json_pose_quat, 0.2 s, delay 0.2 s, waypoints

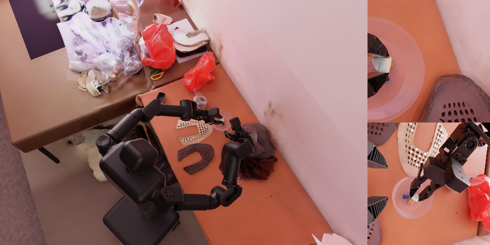R 596 -202 206, 26 59 -77, 94 -33 7, 43. L 701 -76 36, 61 -46 -65, -70 -69 -16, 23. Camera -132 -471 1754, 34 30 -89, 66 -75 0
{"right": {"position": [0.596, -0.202, 0.206], "rotation": [0.170, -0.759, -0.554, -0.297], "gripper": 0.043}, "left": {"position": [0.701, -0.076, 0.036], "rotation": [0.090, 0.824, -0.382, 0.409], "gripper": 0.023}}

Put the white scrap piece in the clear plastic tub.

{"right": {"rotation": [0.169, -0.758, -0.555, -0.297], "gripper": 0.044}, "left": {"position": [0.702, -0.078, 0.035], "rotation": [0.092, 0.824, -0.379, 0.411], "gripper": 0.000}}
